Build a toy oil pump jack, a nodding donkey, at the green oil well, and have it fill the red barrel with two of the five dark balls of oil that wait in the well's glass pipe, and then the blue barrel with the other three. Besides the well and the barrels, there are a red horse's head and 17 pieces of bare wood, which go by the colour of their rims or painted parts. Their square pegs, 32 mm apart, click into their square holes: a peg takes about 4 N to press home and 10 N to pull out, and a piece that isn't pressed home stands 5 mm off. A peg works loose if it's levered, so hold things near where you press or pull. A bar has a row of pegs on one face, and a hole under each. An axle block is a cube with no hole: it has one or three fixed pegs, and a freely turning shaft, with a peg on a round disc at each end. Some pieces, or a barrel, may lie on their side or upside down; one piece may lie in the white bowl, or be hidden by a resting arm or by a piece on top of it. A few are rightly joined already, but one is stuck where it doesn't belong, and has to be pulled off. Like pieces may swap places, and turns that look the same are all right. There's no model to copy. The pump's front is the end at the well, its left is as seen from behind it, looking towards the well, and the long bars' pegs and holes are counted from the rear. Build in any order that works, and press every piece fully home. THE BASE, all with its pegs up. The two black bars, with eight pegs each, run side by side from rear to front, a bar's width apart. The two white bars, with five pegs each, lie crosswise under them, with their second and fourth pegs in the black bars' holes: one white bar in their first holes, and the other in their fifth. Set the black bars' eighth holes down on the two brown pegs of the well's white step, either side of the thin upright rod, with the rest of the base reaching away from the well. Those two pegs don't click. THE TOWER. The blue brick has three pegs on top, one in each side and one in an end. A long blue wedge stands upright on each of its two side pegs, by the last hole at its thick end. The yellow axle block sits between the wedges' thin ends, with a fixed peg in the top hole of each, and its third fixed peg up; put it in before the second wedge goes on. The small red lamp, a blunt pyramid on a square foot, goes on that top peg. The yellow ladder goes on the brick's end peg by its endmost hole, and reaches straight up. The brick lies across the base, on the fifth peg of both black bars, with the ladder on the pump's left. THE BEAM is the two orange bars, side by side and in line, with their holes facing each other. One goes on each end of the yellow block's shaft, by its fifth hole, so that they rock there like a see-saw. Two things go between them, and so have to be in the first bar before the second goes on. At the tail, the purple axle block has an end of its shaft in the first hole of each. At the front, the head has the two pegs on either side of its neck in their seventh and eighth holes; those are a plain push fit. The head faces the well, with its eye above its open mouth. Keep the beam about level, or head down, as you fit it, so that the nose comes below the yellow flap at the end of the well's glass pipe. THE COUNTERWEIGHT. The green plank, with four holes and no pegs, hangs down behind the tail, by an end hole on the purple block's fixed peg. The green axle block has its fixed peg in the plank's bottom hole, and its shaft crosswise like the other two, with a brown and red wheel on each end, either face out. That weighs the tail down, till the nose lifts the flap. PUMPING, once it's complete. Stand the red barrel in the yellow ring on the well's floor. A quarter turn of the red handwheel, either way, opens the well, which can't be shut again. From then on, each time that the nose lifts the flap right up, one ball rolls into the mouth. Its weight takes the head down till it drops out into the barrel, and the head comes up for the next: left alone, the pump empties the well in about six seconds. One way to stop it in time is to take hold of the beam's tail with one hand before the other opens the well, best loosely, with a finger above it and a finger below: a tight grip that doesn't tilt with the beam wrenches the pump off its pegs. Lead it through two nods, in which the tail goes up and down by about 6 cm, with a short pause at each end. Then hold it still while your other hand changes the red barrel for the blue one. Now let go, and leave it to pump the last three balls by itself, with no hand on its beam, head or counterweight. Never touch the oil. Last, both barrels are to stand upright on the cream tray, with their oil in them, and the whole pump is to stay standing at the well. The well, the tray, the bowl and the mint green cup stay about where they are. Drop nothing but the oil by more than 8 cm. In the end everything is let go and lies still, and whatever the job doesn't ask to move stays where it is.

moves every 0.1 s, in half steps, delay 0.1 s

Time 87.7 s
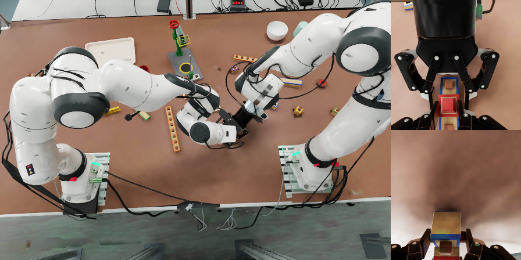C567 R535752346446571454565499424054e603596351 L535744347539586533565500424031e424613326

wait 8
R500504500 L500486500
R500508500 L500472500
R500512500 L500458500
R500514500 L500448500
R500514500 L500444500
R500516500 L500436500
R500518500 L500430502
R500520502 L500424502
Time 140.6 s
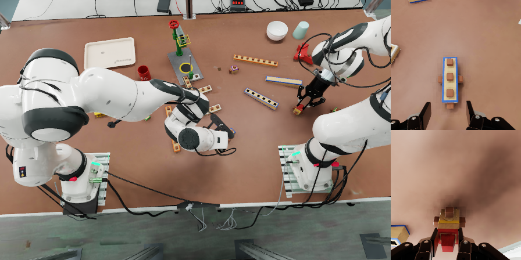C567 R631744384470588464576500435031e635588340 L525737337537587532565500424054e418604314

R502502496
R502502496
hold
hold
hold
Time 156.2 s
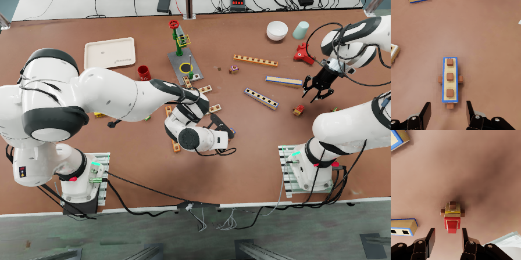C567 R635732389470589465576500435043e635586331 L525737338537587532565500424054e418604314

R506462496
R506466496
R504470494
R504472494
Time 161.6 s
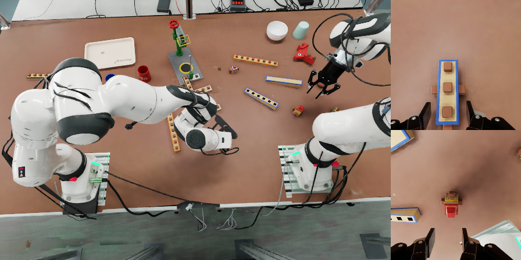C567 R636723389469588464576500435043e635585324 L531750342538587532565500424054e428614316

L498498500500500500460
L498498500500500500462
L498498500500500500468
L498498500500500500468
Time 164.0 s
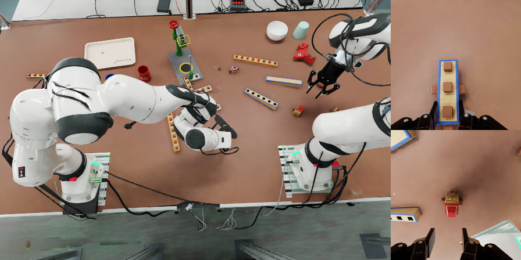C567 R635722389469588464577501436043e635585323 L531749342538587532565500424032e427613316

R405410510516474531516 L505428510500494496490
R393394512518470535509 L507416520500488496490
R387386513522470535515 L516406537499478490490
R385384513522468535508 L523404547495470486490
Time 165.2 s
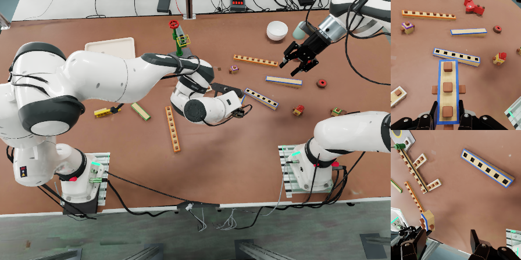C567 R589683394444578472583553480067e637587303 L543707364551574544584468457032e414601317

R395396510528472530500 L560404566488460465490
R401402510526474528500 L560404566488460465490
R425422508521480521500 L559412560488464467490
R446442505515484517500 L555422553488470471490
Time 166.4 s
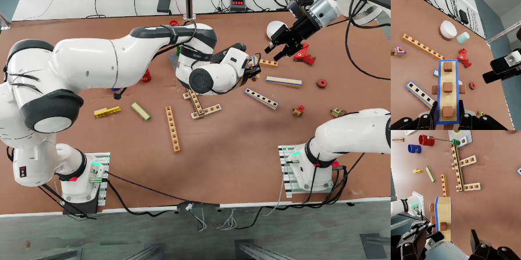C567 R569665397434571475572569506067e640588301 L555674385559559555573432494032e413601318

R496490500 L537500510496492494490
R500494500 L539500512496492494490
L539500512496492494490
R504502500 L537506510496494496490
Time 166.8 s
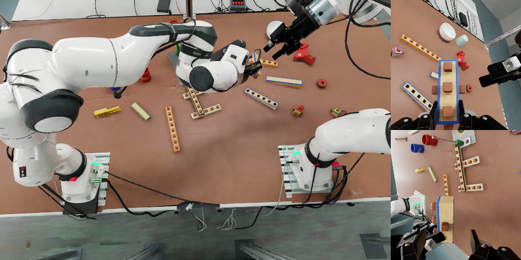C567 R567663397434570475571570508067e639588300 L556672386559558556571430497032e413601318

R504502500 L536510508
L536514506
L534516504
L534518504
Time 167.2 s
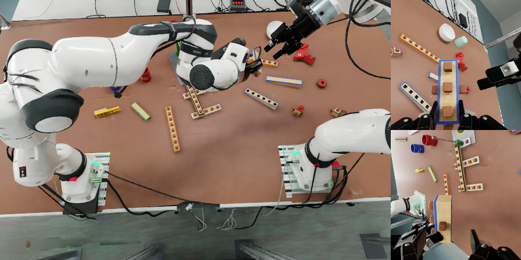C567 R568663397434570475571570508067e639588300 L556671387560557556570429498032e414601318

L534518504
L532516504
L526510504
L516502503
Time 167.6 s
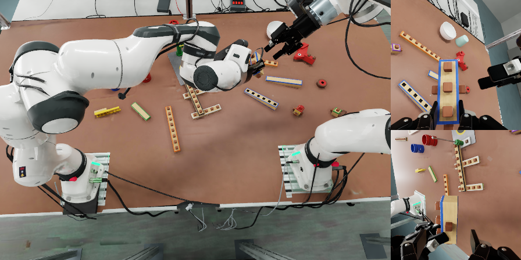C567 R568663397434570475571570508067e639588300 L559673387559558556570428501032e416603318

L506496504
L496492504
L492492504
L490496501
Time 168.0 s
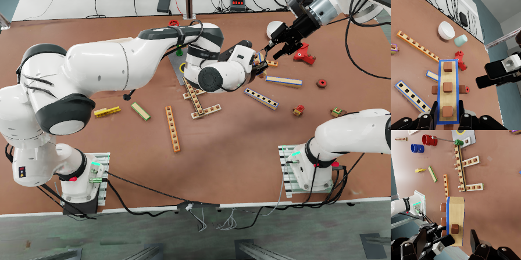C567 R568663397434570475571570508067e639588300 L562673387559557557570428499032e418605318

L490498497
L492498496
L492498496
L492498496
L492498496
L492500496
L492500496
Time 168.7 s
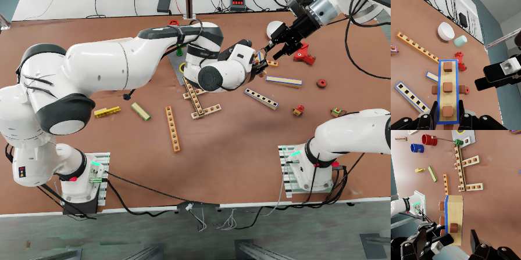C567 R568663396434570475571570508067e639588300 L561673388559557557570428499032e418605319

L492502496
L494502496
L496502496
hold
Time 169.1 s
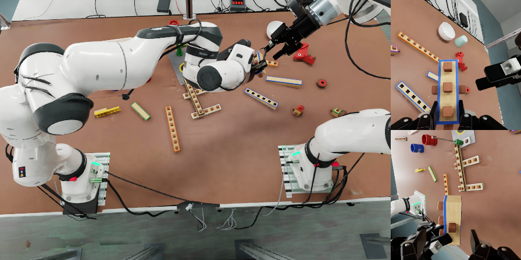C567 R568663396434570475571570508067e639588300 L561673387559557557570429500032e417604318

hold
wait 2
R494506500
R488512497
R476524495
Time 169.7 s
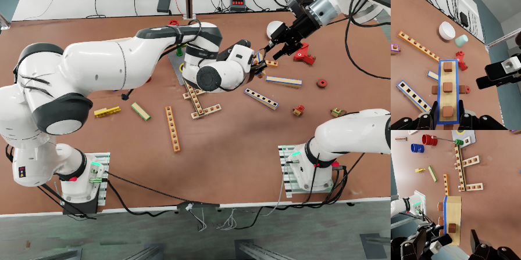C567 R568663396433570474571570507067e639588300 L560673387559558557570429500032e417604318

R468534492
R470532494
R470532494
R472528496
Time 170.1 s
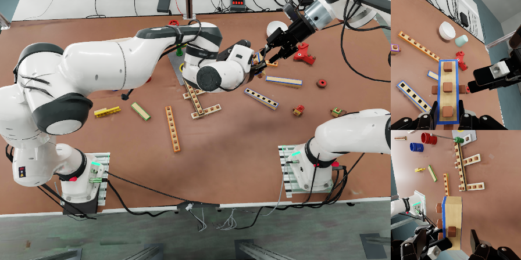C567 R564667395433570474571570507067e638588300 L560673387559558557570429500032e417604318

R474524498
R476522501
R482518501
R482518503
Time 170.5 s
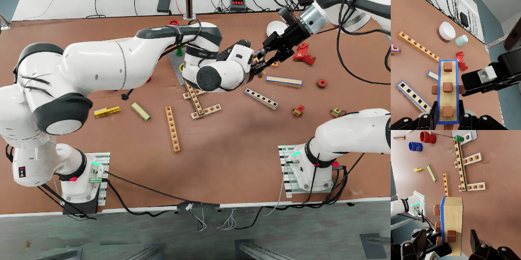C567 R562670393433570475571570507067e638588300 L560673387559558557570429500032e417604318

R480520503
R480518503
R482518503
R484516503
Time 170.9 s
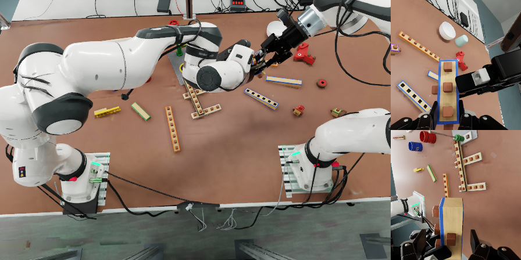C567 R560671393433570475571570507067e638588300 L560673387559558557570429500032e417604318

R486514505
R488512507
R488510507
R490508507
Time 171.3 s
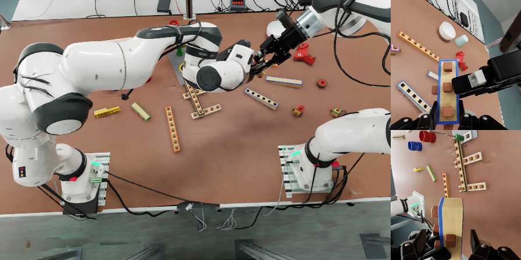C567 R560672392433570475571570507067e638588300 L560673387559558557570429500032e417604318

R490508507
R490508507
R494506506
R496504506
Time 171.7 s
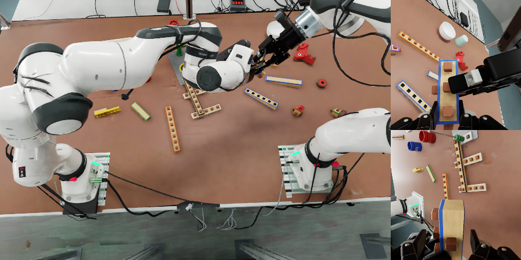C567 R559673393434571475571570508067e638588301 L560673387559558557570429500032e417604318

R500500506
R500496506
R500492504
R502492502
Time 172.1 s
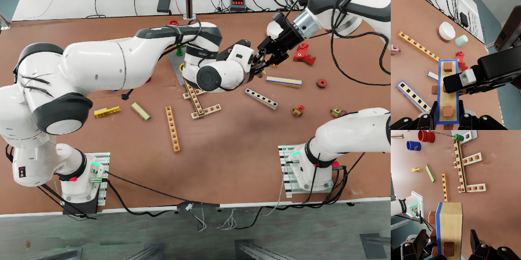C567 R558674393434571475571570508067e638587302 L560673387559558557570429500032e417604318

R502494500
hold
hold
R502500496
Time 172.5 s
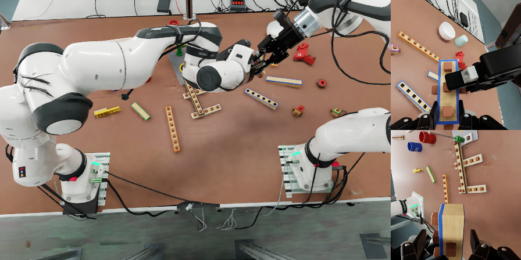C567 R558673394434571475571570508067e638587302 L560673387559558557570429500032e417604318

R500500496
R500500496
R500500496498500498460
R500500496498500498460
R500500496498500498460
R500500496500500498460
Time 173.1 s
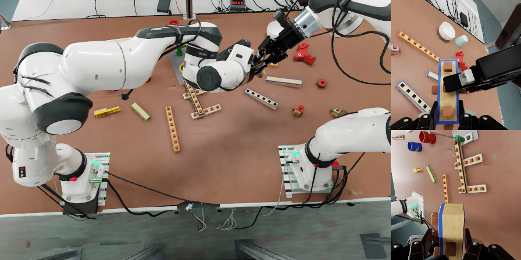C567 R558673394434570475571570508047e638587302 L560673387559558557570429500032e417604318

R502500498500500498460
R502500498500500498460
R502500498500500498460
hold
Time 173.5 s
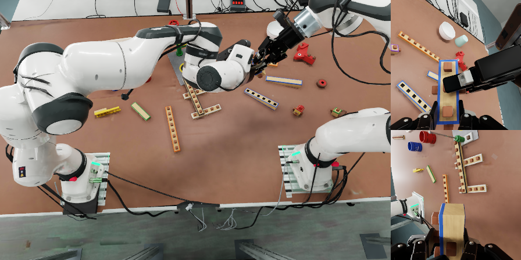C567 R558673394434570475571570508043e638587302 L560673387559558557570429500032e417604318

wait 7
L500500502500500500526
L500502502500500500526
L500502502500500500526
L500502500500500500518
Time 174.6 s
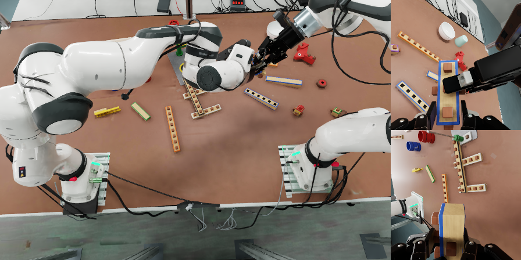C567 R558673393434571475572569507043e638587302 L560673387559558557570429500045e417604318

L500502500500500500506
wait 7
R506508502498502498490 L496494494
R512516501496504494490 L491490489
R528540502491510485490 L477478477
R542562500485516477490 L466466464
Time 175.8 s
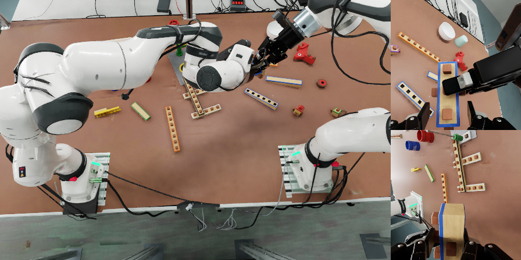C567 R559673393435572474573568507043e638587302 L560673387559557557570429499057e417604318

R552582501482520469490 L446456457
R556596501482522465490 L427454454
R542582502486518471490 L422464461496494502500
R540584504484520469490 L401482474494488504500
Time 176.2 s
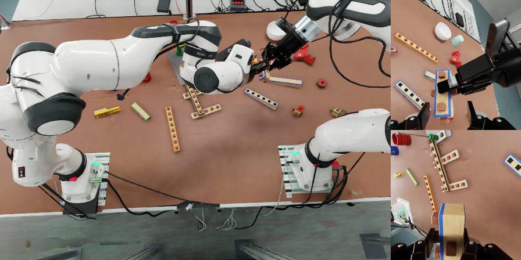C567 R566682393443578475581558496043e637587302 L559668383560556557570428497057e414601317

R544588507484522467490 L385498485494484506500
R538578506486518471490 L392506490494486506500
R538578506486516473490 L388514495494484506500
R538578506486518473490 L382520499494484506500
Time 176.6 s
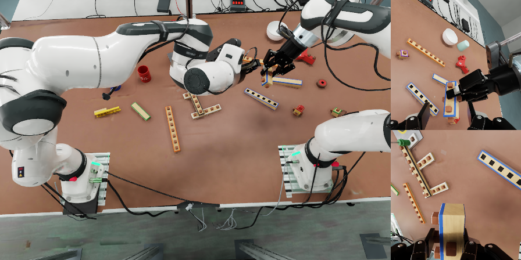C567 R572691393451584475587546485043e634587303 L549666383556558559571430501057e406596315

R540580506486518471490 L376526505494482508500
R530564506489514479490 L398520498494486506500
R530566504489514479490 L396518498494484506500
R534568504489516475490 L392520498494484506500
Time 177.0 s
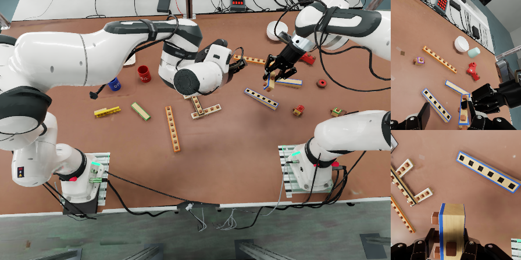C567 R577699393459587474590536476043e632586306 L537670386550560563573432506057e400593314

R540576502490518471490 L382524501494482506500
R530564502491514477490 L400518496494486504500
R530566500491514477490 L394518496492484504500
R534568502491516477490 L390520498492484504500
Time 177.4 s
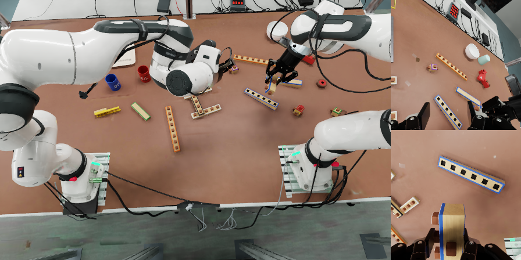C567 R582706393466591475591525468043e631586309 L526673389544562565575435512057e395591314

R540576500490520473490 L380524501492482506500
R530564500491516479490 L400520496494486504500
R530566500491516477490 L396520496494486504500
R534570500493516478490 L392520498492484504500
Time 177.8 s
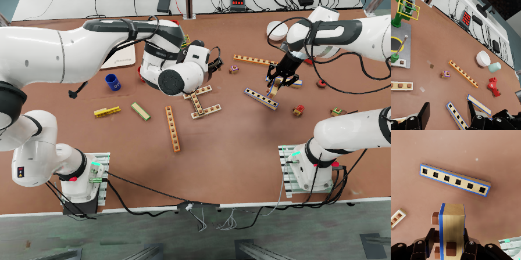C567 R587714393474593475590515460043e629585313 L515676392537564567576437518057e390589313

R540576500494518474490 L382524501492482504500
R530564498493514480490 L400518496492486504500
R530564496493514480490 L396520494492486504500
R530566498493516480490 L392522496492486504500
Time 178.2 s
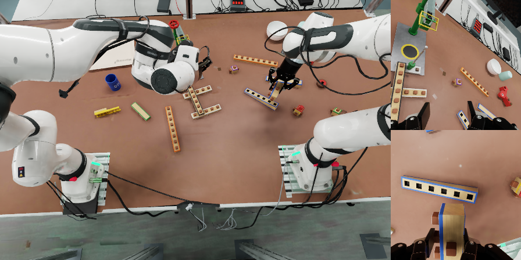C567 R592721393481595475588505452043e627585317 L504679395530566569576440525057e385588313

R534572498493518478490 L384526497492484504500
R526562496495514482490 L402522492492486502500
R520558495495510486490 L398522492492486502500
R518554495495508488490 L394522492492486502500
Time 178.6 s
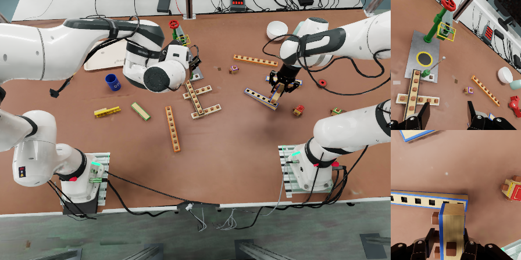C567 R596727394488596476584497446043e626585322 L493683398524568569576442531057e380587313

R518554495497508488490 L384526495492484504500
R514546495497506490490 L404520490492488502500
R508540492496504492490 L402520490492486502500
R506534492496502494490 L398522490492486502500
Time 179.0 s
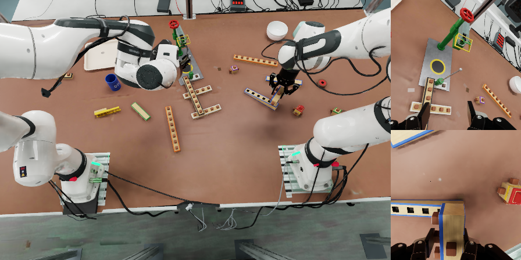C567 R598732394491597476582493443043e626585326 L482686401517570569575445537057e375586313

R504532492 L388526493492484504500
R504528492 L407522489492488502500
R504526492 L403522488490486501500e441498477
R504524492 L399522488490486501500e441498477
